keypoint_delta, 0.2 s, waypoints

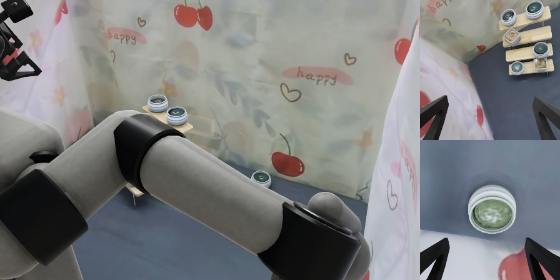R 244 737 479, 14 99 -3, 22 0 98, 78. L -400 326 762, 34 65 68, 61 39 -69, 89. Camera 818, 0 58 81, 100 0 0

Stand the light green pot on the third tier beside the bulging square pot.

R500532502496501489501501513 L500500500503502497497498503
